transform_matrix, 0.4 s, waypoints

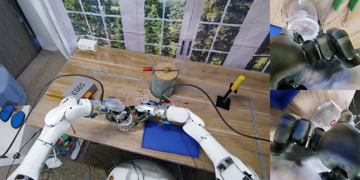R 452 130 39, -56 60 -57, -81 -53 24, 76, tips -42 -125 244, -42 -219 243, -13 -141 144, 13 -141 142, 25 -150 134. L 427 144 94, -14 -32 -94, 92 -38 0, 0, tips -29 161 230, -31 170 229, -10 148 141, 10 148 135, 28 157 124. Camera 38 19 895, 59 11 -80, 19 -98 0
right matrix: 0.166 -0.811 -0.561 0.452 -0.599 -0.535 0.596 0.130 -0.783 0.237 -0.574 0.039; gripper: 0.076; thumb: -0.042 -0.125 0.244; index: -0.042 -0.219 0.243; middle: -0.013 -0.141 0.144; ring: 0.013 -0.141 0.142; little: 0.025 -0.150 0.134
left matrix: 0.355 0.925 -0.135 0.427 0.869 -0.380 -0.318 0.144 -0.345 -0.005 -0.939 0.094; gripper: 0.000; thumb: -0.029 0.161 0.230; index: -0.031 0.170 0.229; middle: -0.010 0.148 0.141; ring: 0.010 0.148 0.135; little: 0.028 0.157 0.124

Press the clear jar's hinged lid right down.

right matrix: 0.162 -0.810 -0.563 0.451 -0.602 -0.533 0.594 0.129 -0.782 0.243 -0.575 0.037; gripper: 0.033
left matrix: 0.362 0.922 -0.137 0.424 0.867 -0.387 -0.314 0.141 -0.342 -0.005 -0.940 0.086; thumb: -0.030 0.161 0.230
